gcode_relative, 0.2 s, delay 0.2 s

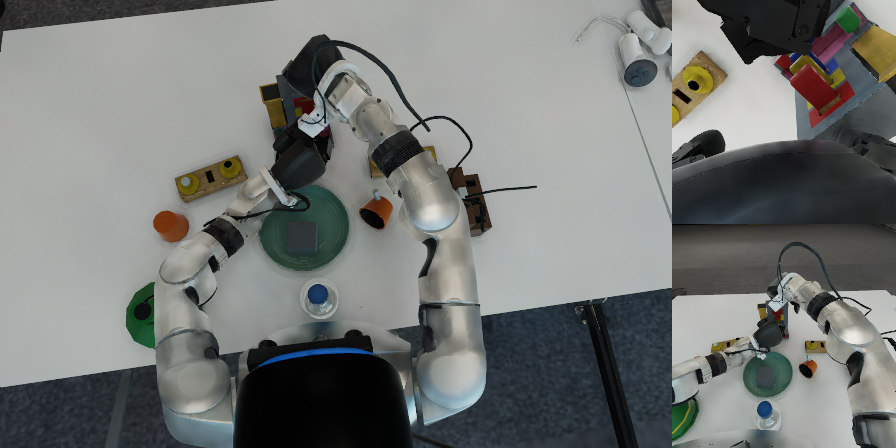R 457 -36 168, 16 -16 -97, 64 77 -2, 84, tips -30 34 121, -30 132 123, -53 48 55. L 430 16 96, 90 5 -43, 6 -100 0, 7, tips 21 75 118, 26 99 116, 58 47 55. Camera 61 -17 725, 29 -3 -96, -10 -100 0

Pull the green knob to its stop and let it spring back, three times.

T1 G91 G1 X-0.1 Y0.2 Z0.6 A0.0 B0.0 C0.0 S90.0
T2 G91 G1 X-1.6 Y23.3 Z-8.5 A-0.3 B2.4 C1.7 S18.4
T2 M100 (thumb) 0.5 -1.5 0.5
